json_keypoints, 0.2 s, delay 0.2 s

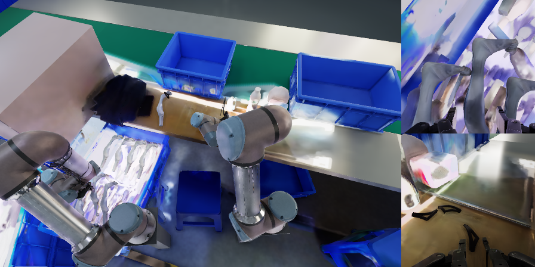R 462 -230 35, 10 -77 -63, -99 -13 0, 24. L 242 673 -179, 3 -17 -98, 25 -95 17, 56. Camera -180 22 1066, 53 -3 -85, -7 -100 -1
{"right": {"points": [450.1, -137.5, 110.8, 483.8, -226.8, 34.8, 440.5, -232.5, 34.9]}, "left": {"points": [238.1, 693.3, -61.1, 251.8, 636.8, -172.7, 232.5, 709.1, -185.8]}}

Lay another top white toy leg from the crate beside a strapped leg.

{"right": {"points": [450.1, -137.4, 110.7, 483.8, -226.7, 34.7, 440.6, -232.4, 34.9]}, "left": {"points": [240.9, 688.5, -90.2, 255.6, 631.8, -201.7, 236.3, 704.3, -215.0]}}
